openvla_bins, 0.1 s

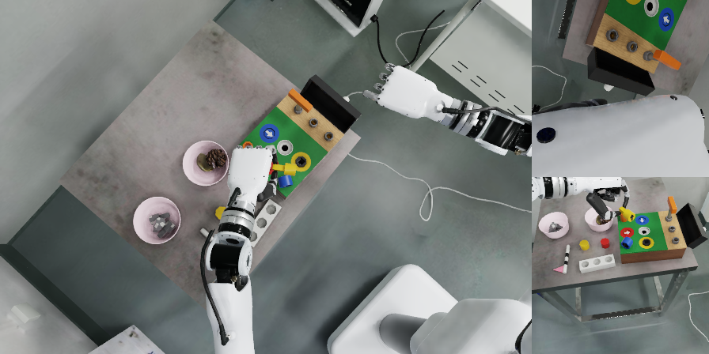R 232 -172 829, -45 0 89, -84 -33 -42, 29, tips -39 125 190, -45 172 208, -50 121 152, -70 125 143, -91 131 136. L 22 -19 820, 53 -12 84, -5 -99 -11, 11, tips 22 104 201, 22 153 212, 33 118 159, 55 122 155, 77 127 151. Camera 1001, 0 -16 -99

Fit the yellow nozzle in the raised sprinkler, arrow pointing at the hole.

128 128 128 128 128 128 88 128 128 128 128 128 128 128 128 128 128 128 128 128 128 128 128 128 128 128 128 128 0 128 128 128 128 128 128 128 128 128 128 128 128 128 128 128
